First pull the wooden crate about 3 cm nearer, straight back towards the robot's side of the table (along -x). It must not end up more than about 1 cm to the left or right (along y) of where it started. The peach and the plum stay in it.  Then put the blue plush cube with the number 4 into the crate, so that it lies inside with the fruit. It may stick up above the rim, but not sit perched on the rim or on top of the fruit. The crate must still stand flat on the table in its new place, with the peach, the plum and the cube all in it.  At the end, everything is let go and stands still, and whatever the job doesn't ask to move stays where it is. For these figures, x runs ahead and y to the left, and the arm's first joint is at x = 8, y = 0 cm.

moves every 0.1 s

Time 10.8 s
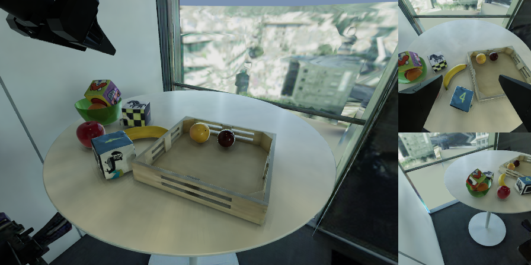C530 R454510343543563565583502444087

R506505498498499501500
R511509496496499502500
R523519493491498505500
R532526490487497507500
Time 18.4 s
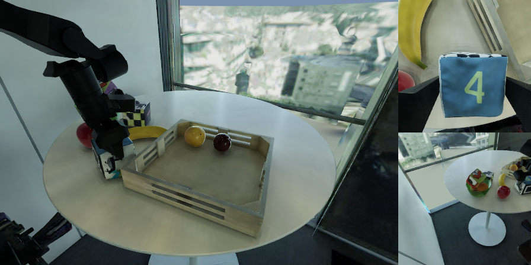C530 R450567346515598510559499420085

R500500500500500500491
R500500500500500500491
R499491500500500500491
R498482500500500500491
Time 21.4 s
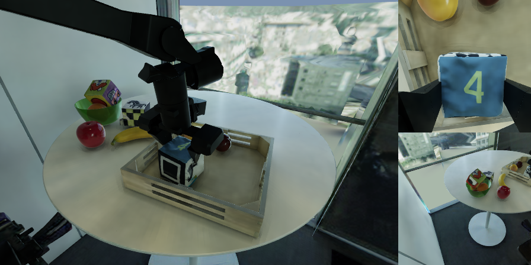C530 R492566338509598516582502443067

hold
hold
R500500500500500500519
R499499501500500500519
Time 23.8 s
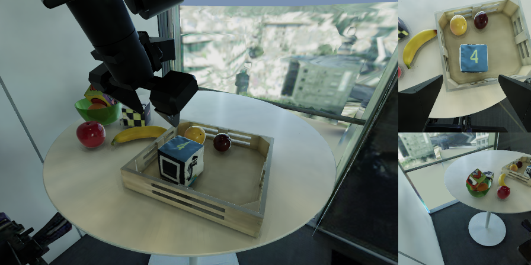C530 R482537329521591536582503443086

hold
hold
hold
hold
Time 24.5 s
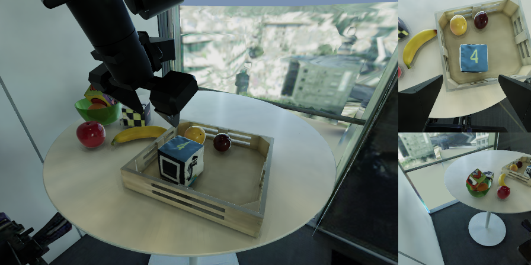C530 R482538329521591536582503443086

done
